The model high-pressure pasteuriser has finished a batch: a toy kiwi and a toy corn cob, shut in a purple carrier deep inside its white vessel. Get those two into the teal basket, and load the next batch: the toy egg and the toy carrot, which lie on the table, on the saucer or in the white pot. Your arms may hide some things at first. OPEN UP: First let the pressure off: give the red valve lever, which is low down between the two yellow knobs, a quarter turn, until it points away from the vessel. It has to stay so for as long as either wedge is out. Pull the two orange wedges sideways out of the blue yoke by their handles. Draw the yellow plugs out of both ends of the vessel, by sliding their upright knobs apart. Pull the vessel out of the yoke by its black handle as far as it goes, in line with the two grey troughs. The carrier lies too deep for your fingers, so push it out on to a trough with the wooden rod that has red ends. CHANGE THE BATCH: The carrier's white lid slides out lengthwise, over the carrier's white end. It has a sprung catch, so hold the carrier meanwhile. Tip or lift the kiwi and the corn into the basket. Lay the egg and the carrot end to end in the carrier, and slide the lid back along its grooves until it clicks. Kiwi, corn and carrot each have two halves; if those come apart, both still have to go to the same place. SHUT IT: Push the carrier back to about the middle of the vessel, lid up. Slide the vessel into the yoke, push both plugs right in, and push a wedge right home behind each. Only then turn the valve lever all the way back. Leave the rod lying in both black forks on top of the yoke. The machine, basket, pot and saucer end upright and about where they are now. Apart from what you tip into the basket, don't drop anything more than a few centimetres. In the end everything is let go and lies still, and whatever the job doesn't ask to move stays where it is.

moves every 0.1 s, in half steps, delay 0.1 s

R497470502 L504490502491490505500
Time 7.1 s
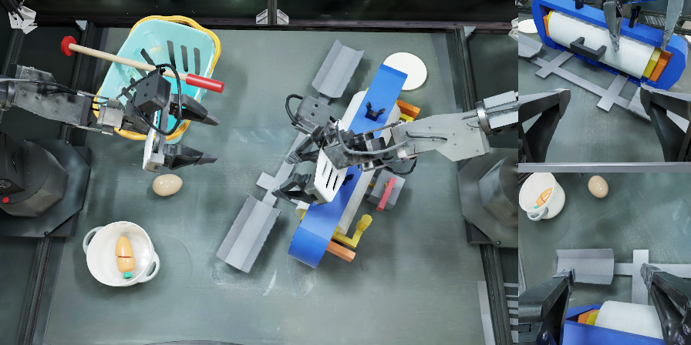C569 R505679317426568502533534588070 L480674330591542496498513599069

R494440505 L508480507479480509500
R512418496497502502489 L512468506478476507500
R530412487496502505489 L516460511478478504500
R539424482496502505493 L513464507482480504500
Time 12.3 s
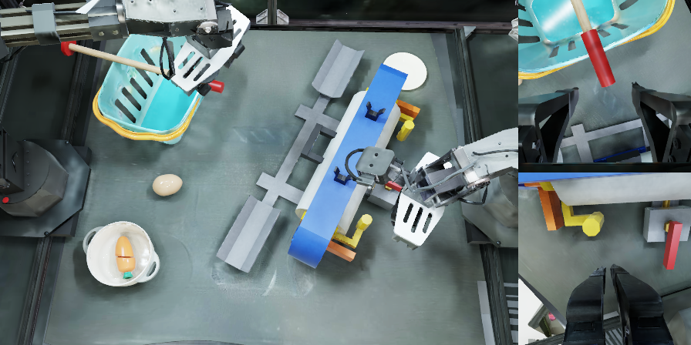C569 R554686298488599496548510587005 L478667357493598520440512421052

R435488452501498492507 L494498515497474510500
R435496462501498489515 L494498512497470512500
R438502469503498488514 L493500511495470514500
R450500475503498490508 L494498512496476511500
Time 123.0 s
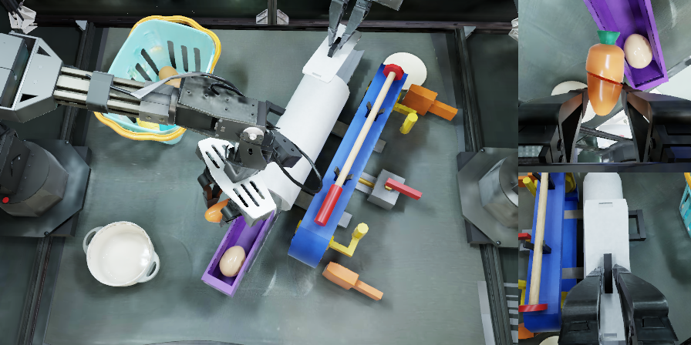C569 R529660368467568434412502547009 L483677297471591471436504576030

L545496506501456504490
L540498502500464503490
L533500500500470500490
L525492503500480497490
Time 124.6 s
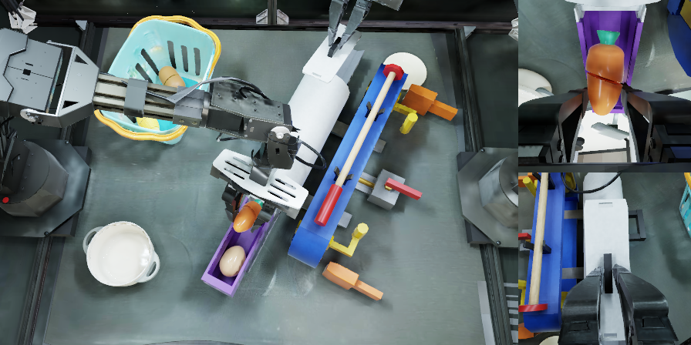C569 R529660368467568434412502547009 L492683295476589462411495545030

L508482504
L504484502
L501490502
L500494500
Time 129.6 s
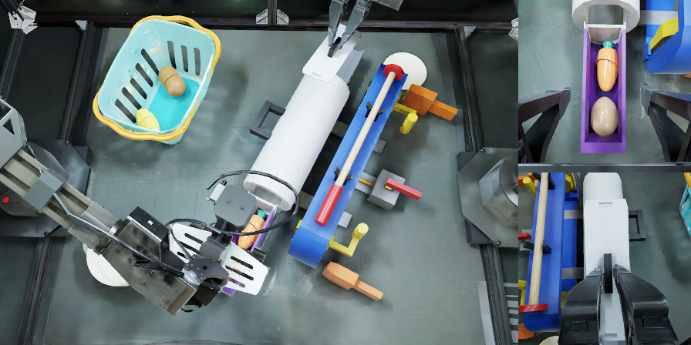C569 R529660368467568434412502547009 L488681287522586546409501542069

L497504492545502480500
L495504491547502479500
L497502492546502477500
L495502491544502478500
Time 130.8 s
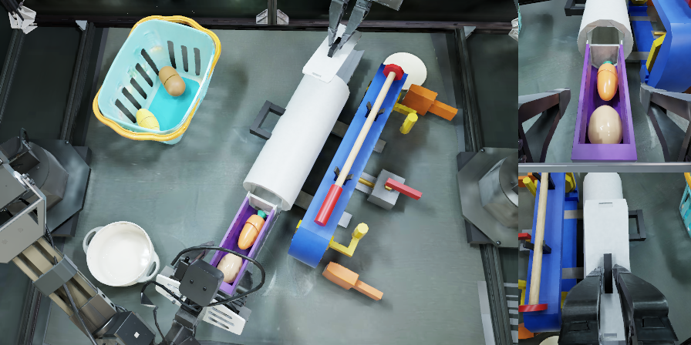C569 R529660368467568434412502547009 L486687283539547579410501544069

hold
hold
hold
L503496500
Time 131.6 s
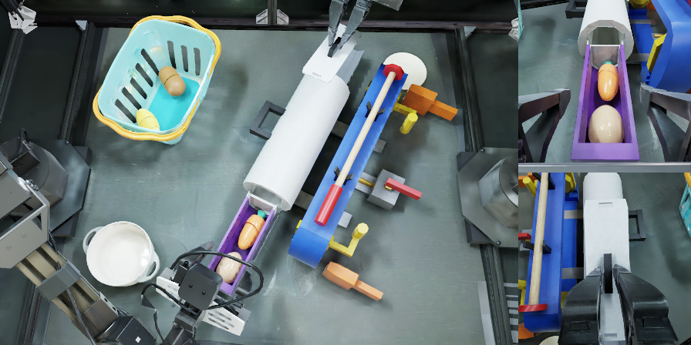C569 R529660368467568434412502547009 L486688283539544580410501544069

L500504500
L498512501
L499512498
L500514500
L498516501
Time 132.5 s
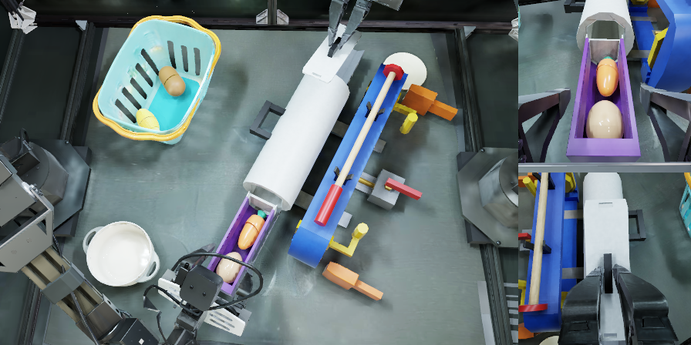C569 R529660368467568434412502547009 L487691283540544580410502543069

L497516502
L497518502
L498516501
L498516501
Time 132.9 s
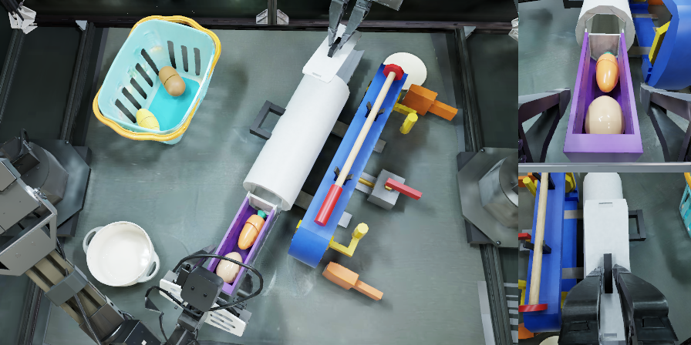C569 R529660368467568434412502547009 L487693283540544580410502543069

L498518501
L498516501
L498516501
L498518501
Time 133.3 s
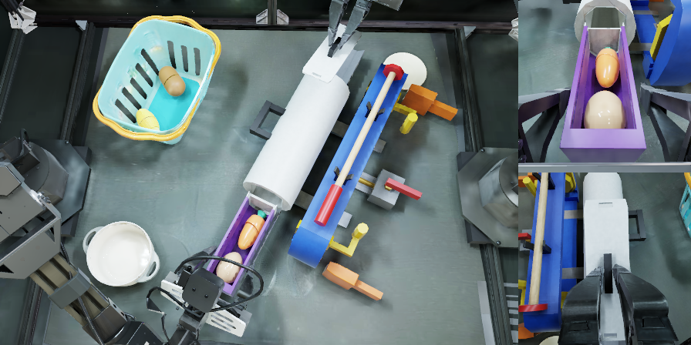C569 R529660368467568434412502547009 L487695283540544580410502543069

L498516501
L498510501
L498504501
L498504501
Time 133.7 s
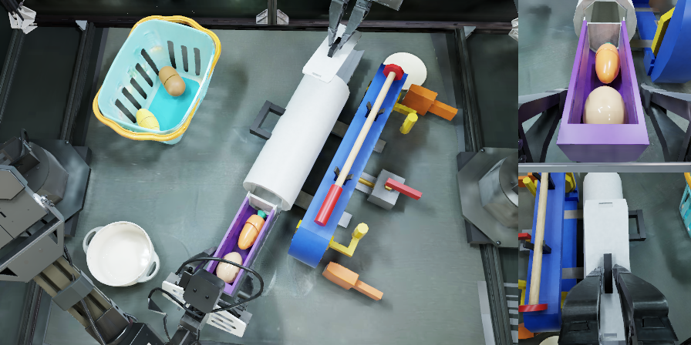C569 R529660368467568434412502547009 L487697283540544580410501544069

L498504501
L500502503
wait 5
R500502497502500499492 L500500500500500500460
R499504496505500496492 L500500500500500500460
R498504494508500497492 L500500500500500500460
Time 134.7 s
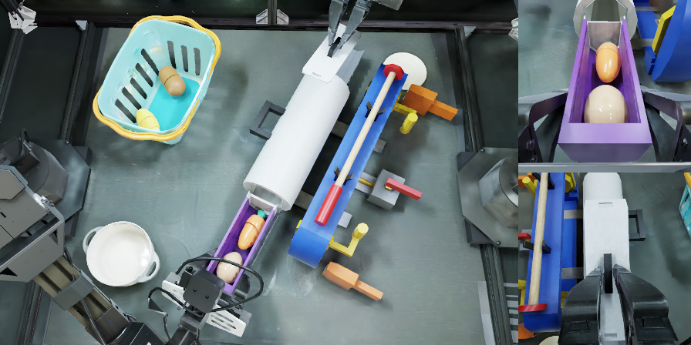C569 R529661368467569435412502547009 L486698283540544580410501544058

R498504491509500495492 L501498502500500500460
R497502490509498495492 L500500500500500500460
R497500490509500495492
R497502490509500495492
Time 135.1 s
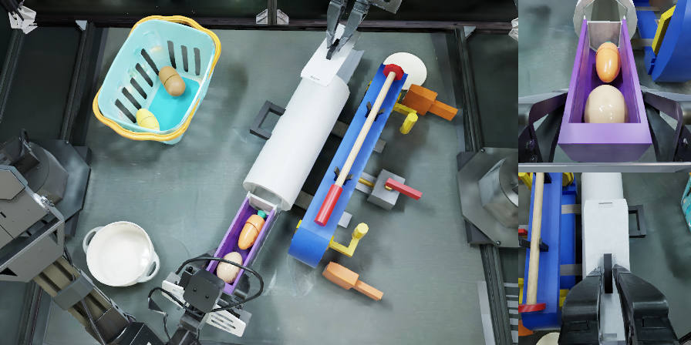C569 R528662367469572438412502547009 L486698283540544580410501544058

R500502490509500495492
R499502493509500495492 L498470497
R498502491508500497492 L495440494500502500490
R499502493505500496492 L495434491
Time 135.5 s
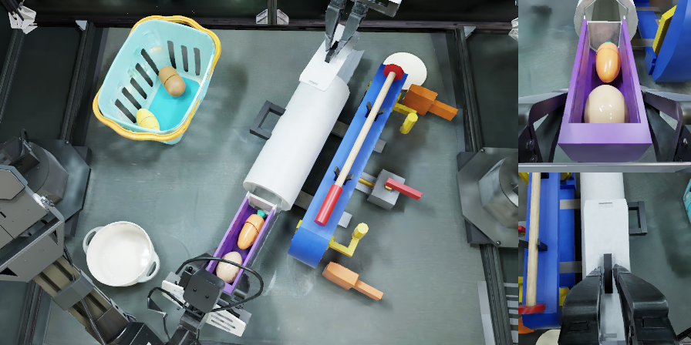C569 R528662366470575441412501547009 L486697283539544581410500544058

R499500493505500496492 L499418488
R499500493506500498492 L499410488
R499500493508500497492 L501402489
R499500493508500497492 L507396492496502495490
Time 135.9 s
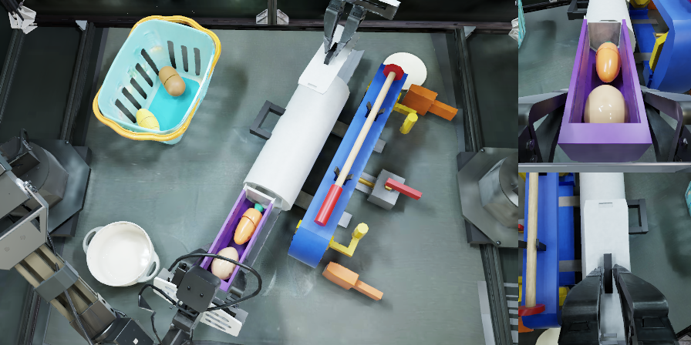C569 R527663366471577443412502547009 L485686283539544581410498544058

R501502492506500495492 L508394497495502494490
R499500493505500496492 L510398500495502494490
R499500493506500498492 L522426526495500494490
R499500493508500497492 L535454551496500495490
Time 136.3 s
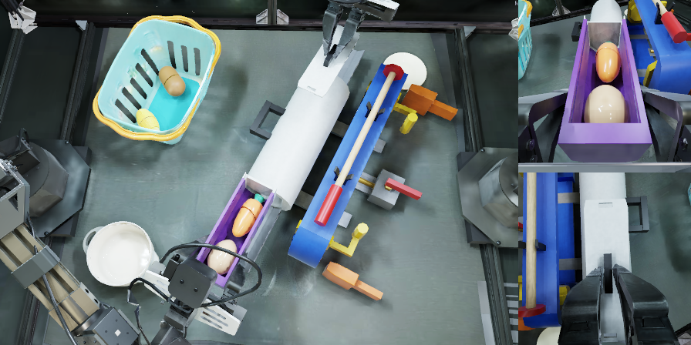C569 R527664365473580446412502547009 L486673284540544580411499545058

R499500493508500497492 L541472569
R499502493506500495492 L543482581
R499500493506500498492 L541484579
R501502494506500498492 L540484575
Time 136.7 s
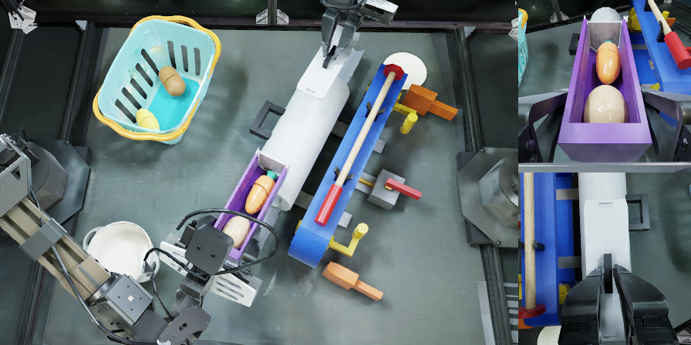C569 R527664364474582449412502547009 L492670294540545580410500544058

R499500493506500498492 L542486576
R499502493505500496492 L539486576
R498500491505500496492 L536486569
R501502494 L526484550
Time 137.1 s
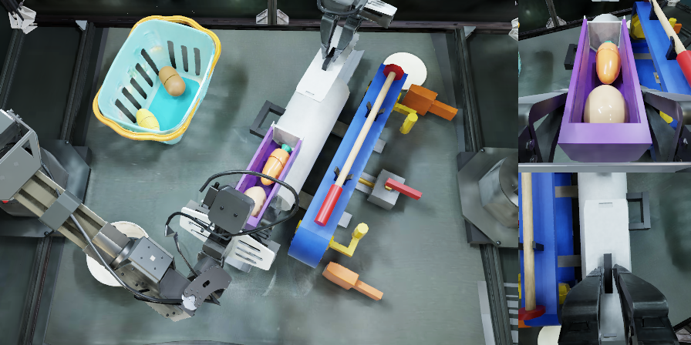C569 R526665364476584451412502547009 L498671307539545580410500544058

R501500494506500498493 L523496536
R501500494 L518504524
R502498496 L518508519
L515510516
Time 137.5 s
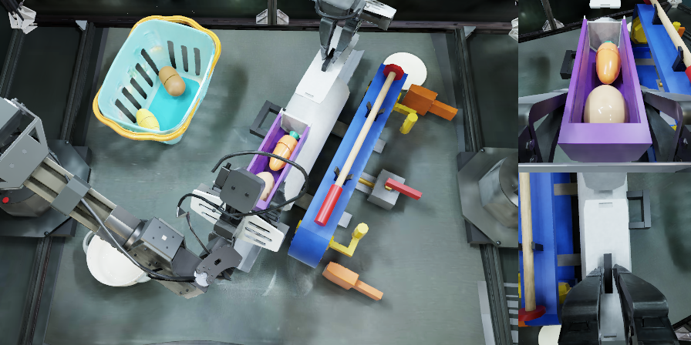C569 R526665363476585453412501547009 L501672313540545580411500545058

R499500496503500498492 L514512515
L512510516
L511510511
R500500500 L511510511
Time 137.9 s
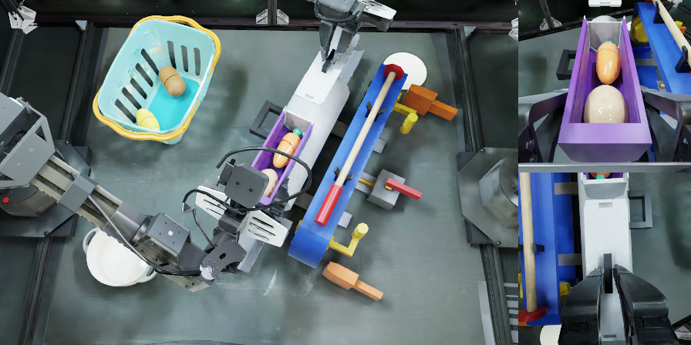C569 R526665363477586454412502547009 L502674315540545579411501545058

L510510513
L509506511
L506504508
L505504506
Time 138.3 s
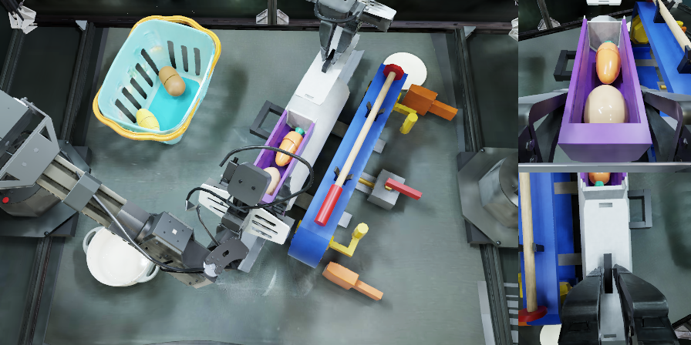C569 R526665363477586454412502547009 L503676316541545580411501545058

L505502506
L504504505
L504504505
L502504503
L502504503
L500504503
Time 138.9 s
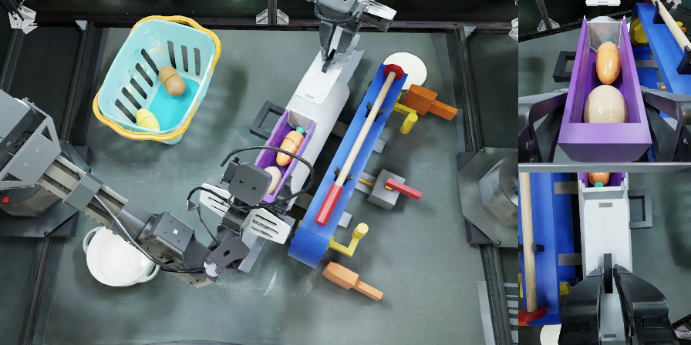C569 R526665363477586454412502547009 L504676316541544580411501545058

L501502504
L501502504
hold
R497502492502500499492
R495504486504498499492
R494502482
R492502481
R494502482503500498492 L500502503
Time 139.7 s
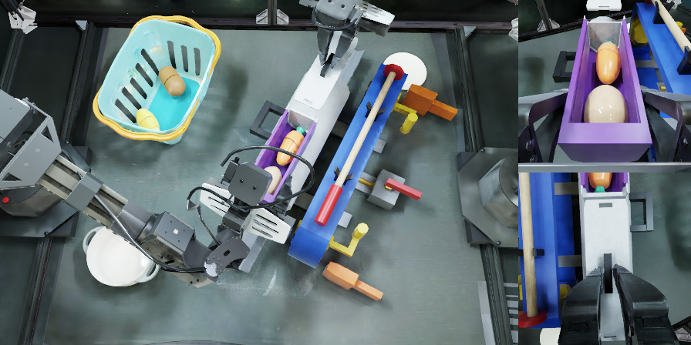C569 R525666361478587455411501546009 L504676316541544580411501545058

R495502484
R496502488
R497506492
R496510495
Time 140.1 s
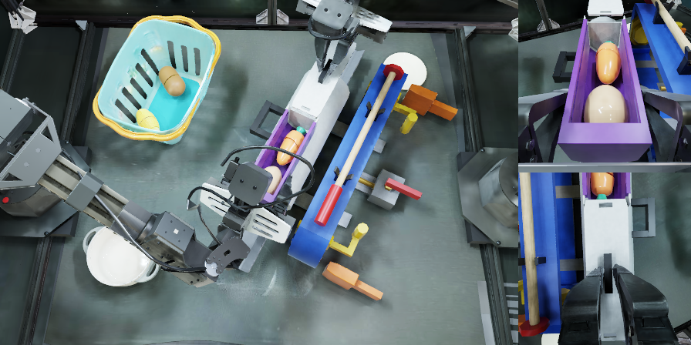C569 R525666358479587456411502546009 L504676316541544580411501545058

R495512494
R494512492 L500504503
R495510494
R498504497
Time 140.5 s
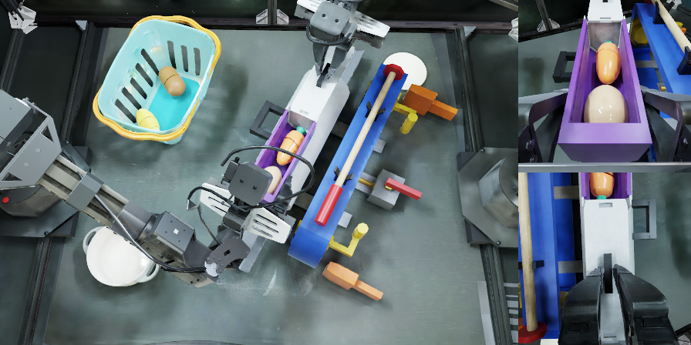C569 R524668357479588457411502546009 L504676316541544580411501545058

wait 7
R498502494
R493500491
R494502489
R491500485 L500502503
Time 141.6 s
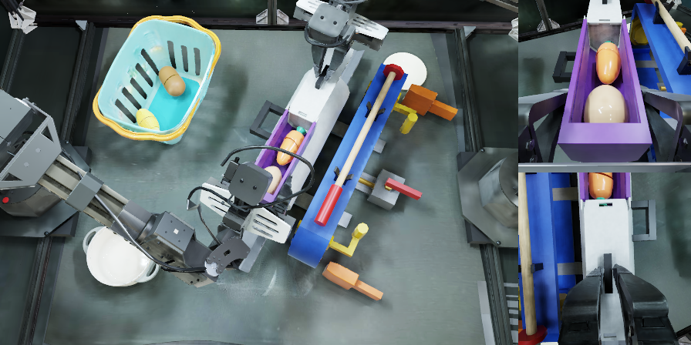C569 R523668356479587456412502547009 L504676316541544580411501545058

R491500485
R492500486
R492500483
R492502483
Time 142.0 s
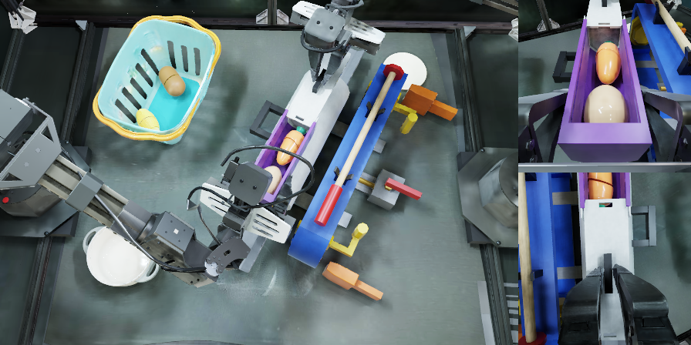C569 R522668354479587456412502547009 L504676316541544580411501545058

R492500483498498501492
R493502485
R492502483
R492500486497500502492
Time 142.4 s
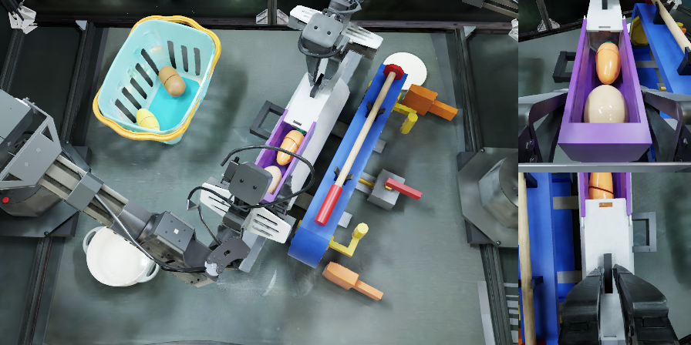C569 R521668352479587456411502546009 L504676316541544580411501545058

R496502488
R498500494
hold
hold
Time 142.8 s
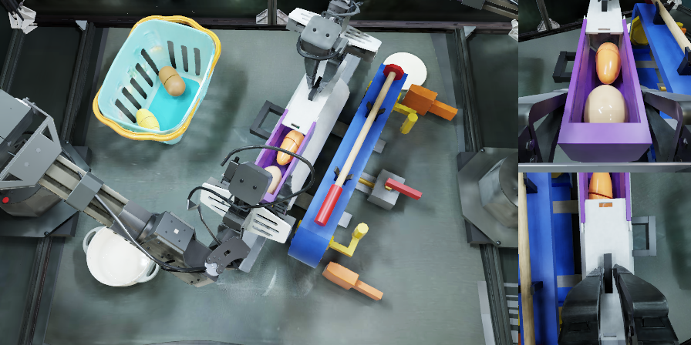C569 R520668350478586455411502547009 L504676316541544580411501545058

hold
R490500480
R482500464
R474500450
R469500441498496501492
R467500437
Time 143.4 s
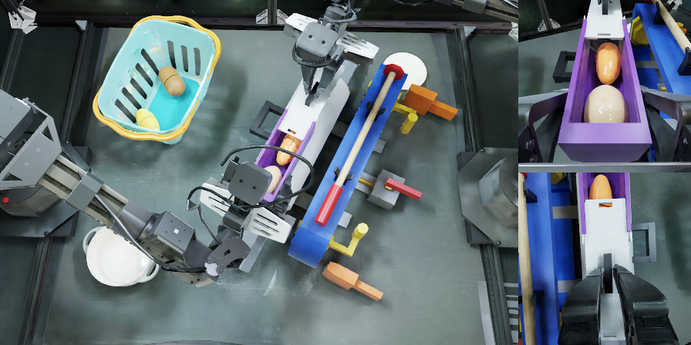C569 R518668346478587455412502547009 L504676316541544580411501545058

R470500442
R474502450
R473502452
R473502452
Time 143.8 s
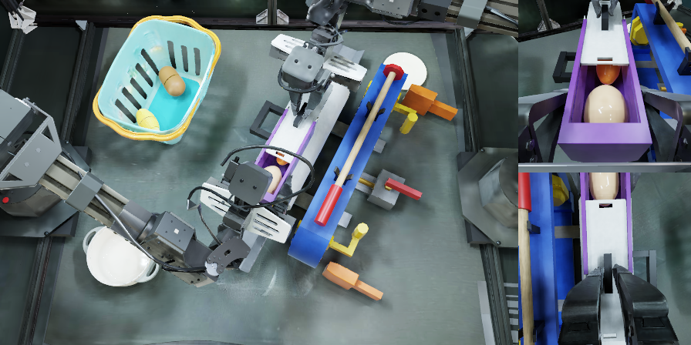C569 R513668336478586455411501546009 L504676316541544580411501545058

R473502452497500500493
R473502452
R472504451
R479504466
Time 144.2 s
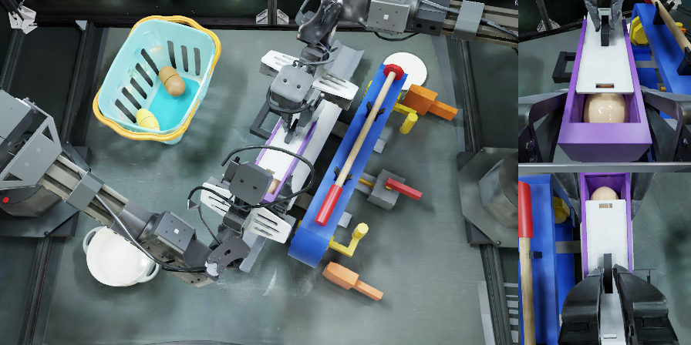C569 R509668328477586454411501546009 L504676316541544580411501545058

R480502468 L501502504
R479500470 L503500508
R477502470 L503502510
R483504478 L503502510
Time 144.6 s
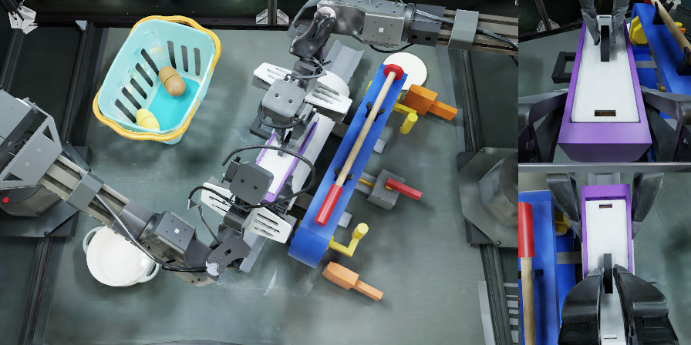C569 R506668323478586454411502546009 L504676317541544580411501546058

R485502484 L502502509
R487504483 L503502510
R485504484 L501500512
R484502479 L503502510
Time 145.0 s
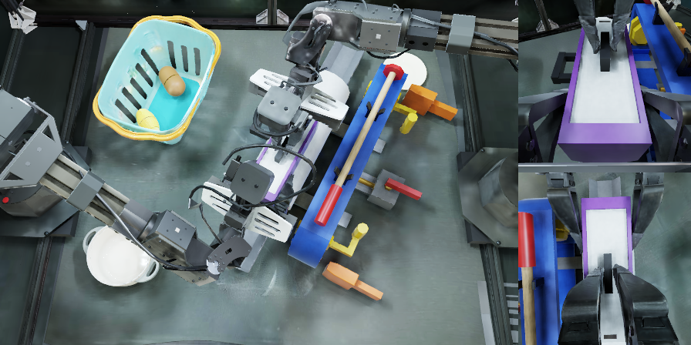C569 R505668320478586454411502546009 L504676317541544580411501546058

R482502474 L503502513
R479504470 L504502515
R479502470 L504502515
R479502470 L504502515
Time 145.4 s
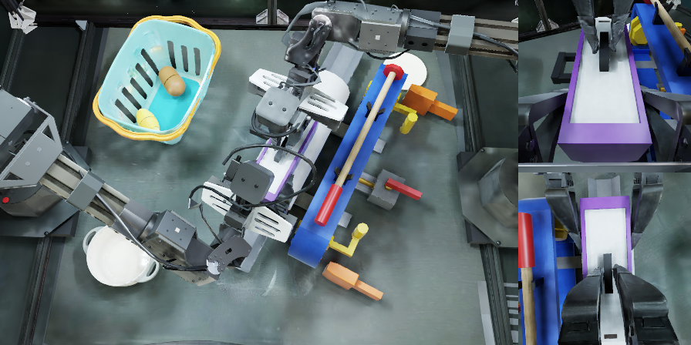C569 R505668321478586455412502547009 L504676317541544580411501546058

R481502469 L502502516
R479502470 L504502515
R479502470 L504502515
R481504469 L504502515
R479502470 L504502515
R479502470 L504502515
R479502470 L504502515
R492502486498498504519 L501500507
R502502503497498502519 L498500501
R502502506497498502514
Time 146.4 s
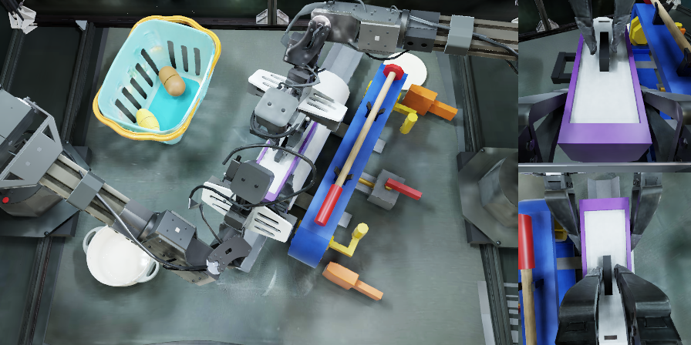C569 R505668320478586454412502547018 L505676317541544580411501545058

R504504512
R511476527
R516450541
R521428552
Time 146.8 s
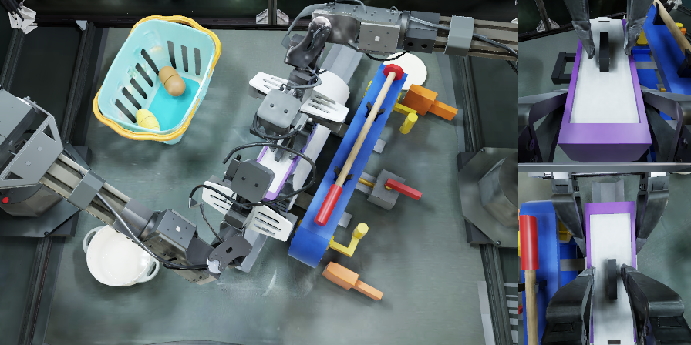C569 R506667320479585452411504545025 L505676317541544580411501545058

R513440543
R530458542506516498500 L491478485
R548468546507530492500 L483460468
R543476535505526494500 L485456468
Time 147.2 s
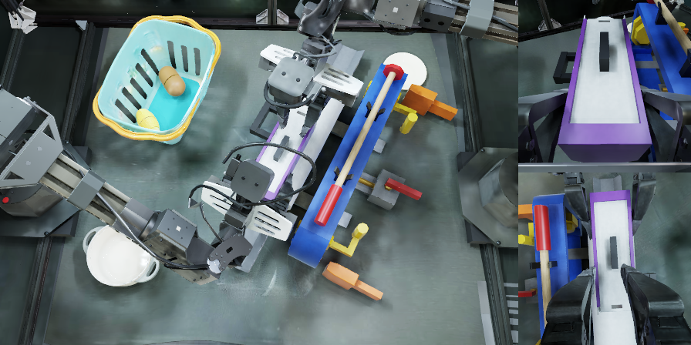C569 R510658326478586454413504550025 L504676317539545580410500543058

R543490532504526492500 L480456445501504494490
R543500530504526489500 L474454424501506492490
R545502528504528489500 L472454412501508492490
R545502528505530491500 L470456406500508490490
